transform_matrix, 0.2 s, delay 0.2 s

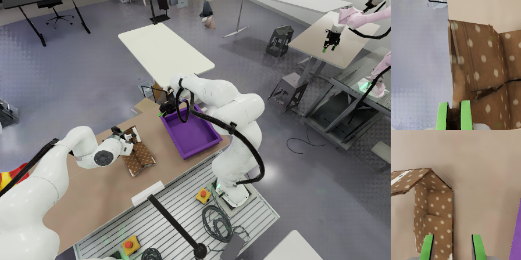R 540 -263 169, 15 73 -67, 1 -68 -73, 36. L 519 4 210, 73 -30 -61, -64 -1 -77, 12. Camera -212 -10 1081, 47 -33 -82, -57 -82 0
right matrix: 0.989 0.006 0.146 0.540 -0.103 -0.681 0.725 -0.263 0.103 -0.732 -0.673 0.169; gripper: 0.036
left matrix: -0.227 -0.642 0.732 0.519 -0.953 -0.006 -0.302 0.004 0.199 -0.766 -0.611 0.210; gripper: 0.012

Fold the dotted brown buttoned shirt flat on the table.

right matrix: 0.989 0.004 0.146 0.540 -0.104 -0.681 0.725 -0.263 0.102 -0.732 -0.674 0.169; gripper: 0.035
left matrix: -0.249 -0.561 0.790 0.429 -0.953 -0.004 -0.303 0.005 0.173 -0.828 -0.533 0.168; gripper: 0.000
